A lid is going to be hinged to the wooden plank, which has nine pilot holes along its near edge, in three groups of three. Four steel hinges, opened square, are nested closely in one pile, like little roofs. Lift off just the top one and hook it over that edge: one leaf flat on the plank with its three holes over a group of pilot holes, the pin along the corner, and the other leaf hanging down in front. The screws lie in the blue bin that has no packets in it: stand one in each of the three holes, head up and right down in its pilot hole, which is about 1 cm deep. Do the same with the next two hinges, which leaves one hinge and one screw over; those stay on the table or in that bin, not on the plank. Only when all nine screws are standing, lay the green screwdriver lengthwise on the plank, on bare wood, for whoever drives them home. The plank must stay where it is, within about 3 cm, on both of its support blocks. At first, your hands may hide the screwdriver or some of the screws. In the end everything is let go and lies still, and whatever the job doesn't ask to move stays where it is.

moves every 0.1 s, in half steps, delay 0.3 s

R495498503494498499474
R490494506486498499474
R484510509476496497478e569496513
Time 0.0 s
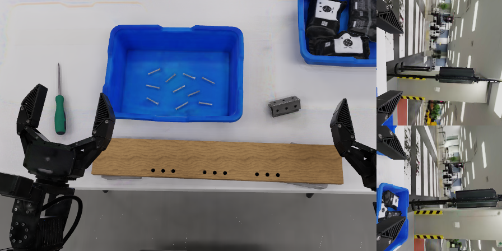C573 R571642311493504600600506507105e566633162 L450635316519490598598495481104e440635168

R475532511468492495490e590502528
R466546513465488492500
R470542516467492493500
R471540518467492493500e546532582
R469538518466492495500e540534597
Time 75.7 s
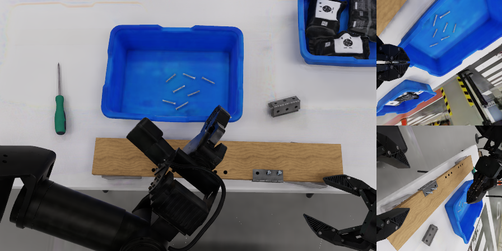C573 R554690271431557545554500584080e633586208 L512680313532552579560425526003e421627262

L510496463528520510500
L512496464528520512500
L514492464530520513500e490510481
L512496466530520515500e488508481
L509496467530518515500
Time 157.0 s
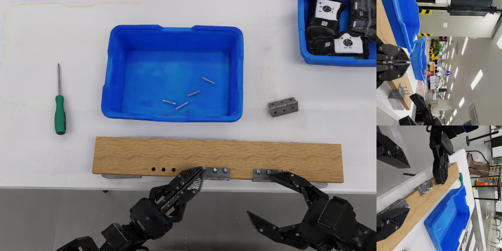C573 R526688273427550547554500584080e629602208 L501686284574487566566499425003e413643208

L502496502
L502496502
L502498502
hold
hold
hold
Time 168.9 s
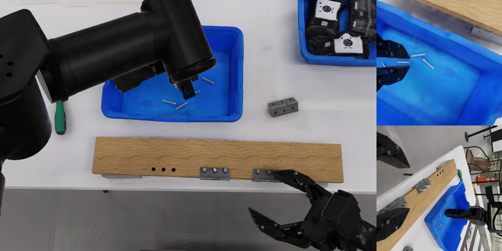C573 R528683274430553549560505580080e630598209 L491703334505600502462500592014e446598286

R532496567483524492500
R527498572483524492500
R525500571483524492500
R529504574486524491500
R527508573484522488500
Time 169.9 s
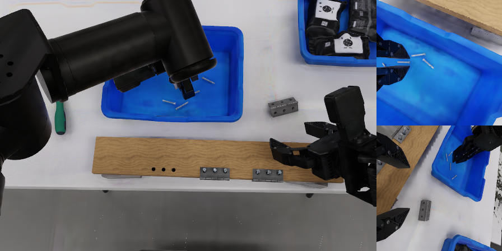C573 R545686304465580548590515541080e626606221 L491702334505600502462500592014e446598286

R507512544490510490500
R505514534492506492500
R505522526492506490500
R501522523492504490500
R499518516493502494500
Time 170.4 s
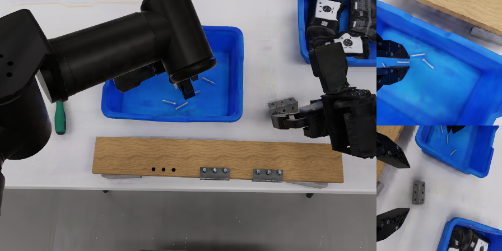C573 R550691318482590540596506528080e614618236 L491702334505600502462500592014e446598286

R501512515495504495500
R500510508
R497512505
R499514504498500498500
R499514506497502497500
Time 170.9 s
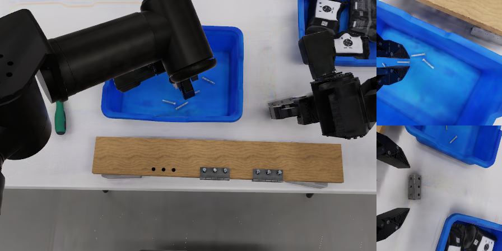C573 R551696322490593535597501524080e608620243 L491702334505600502462500592014e446598286

R497512505
R499508504
hold
hold
hold
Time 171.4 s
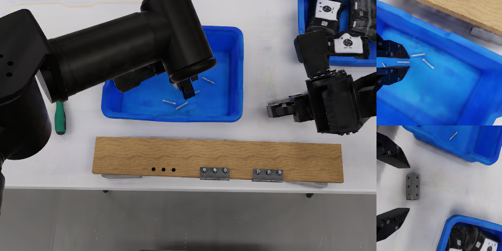C573 R550699323491594534597501523080e606621245 L491702334505600502462500592014e446598286

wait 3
R495510503
R490520506
R489522504
R493516503
R497512503
R499514506
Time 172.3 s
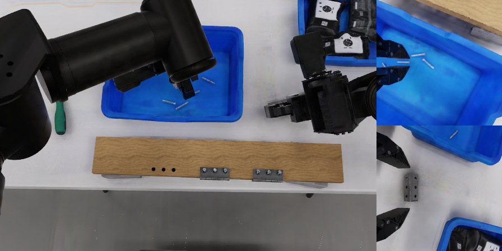C573 R549702324491594534597500524080e604622245 L491702334505600502462500592014e446598286

R499514506
R499508504
R497506503
R499508504
R500506502500500500492
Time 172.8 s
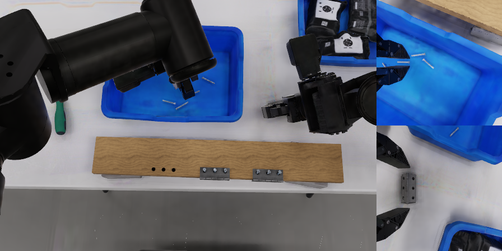C573 R549705325491594534597500524080e603623246 L491702334505600502462500592014e446598286

R500502500500500498492
R498500502500500500484
R500500500500500500484
R502500500500500500484
R502500500500500500486
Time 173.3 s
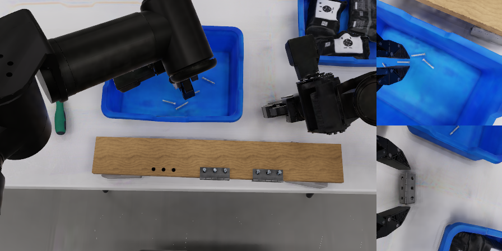C573 R548706326492594534597500524073e602623247 L491702334505600502462500592014e446598286

R500500500500500500487
R500500500500500500492
R500500500500500500492
R500500500500500500492
hold
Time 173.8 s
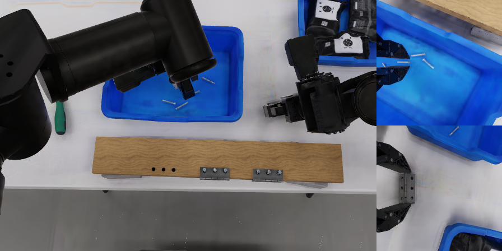C573 R548706326492594534597500524064e602623247 L491702334505600502462500592014e446598286

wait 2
R500486498
R501474494502500498490
R498456489511498496490
R492448480515496497490
R479450467519494496490
R472452459524494495490
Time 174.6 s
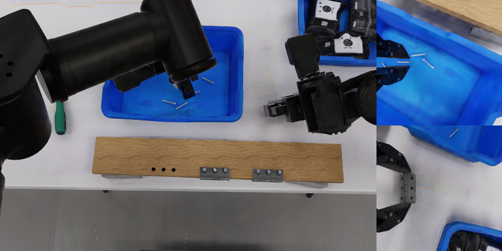C573 R548703325493593535597498524064e603623245 L491702334505600502462500592014e446598286

R463462447524492495490
R463466445521492496490
R457472443520492500490
R454474447520494500490
R446482449518494502490
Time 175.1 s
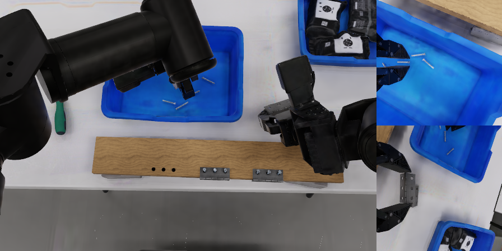C573 R543690317495585553595488527064e609624236 L491702334505600502462500592014e446598286

R438488456516494503490
R430496464513494505490
R424500471513494505490e460542477
R426504475511494505490e456542478
R425506477511494505490
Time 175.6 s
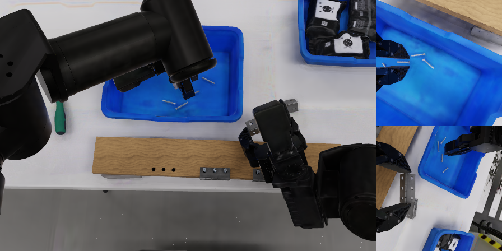C573 R530684307492573567594483529064e609628227 L491702334505600502462500592014e446598286

R427506478513494507490
R426506474515494507490
R430502464516498510490
R432498456518500512490
R442496446522502513490
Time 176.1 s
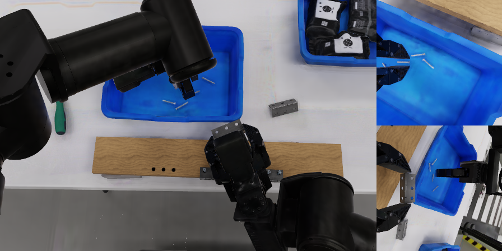C573 R513684303486563577593483531064e599636222 L491702334505600502462500592014e446598286

R450494440523504515490
R456500429519504516490
R461502428517506516490
R464512429511508515490e462516438
R462518430507508514490e456516439
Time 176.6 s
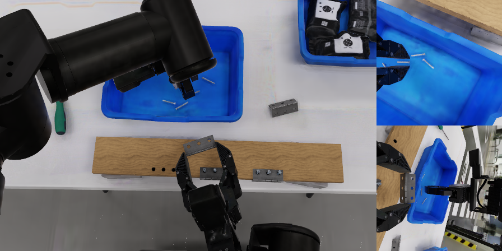C573 R499680293482542589596487526064e592642214 L491702334505600502462500592014e446598286

R459528436497510512490
R455534443492510510490
R453536463488512508490
R458538478487512503490
R468530489489510502490
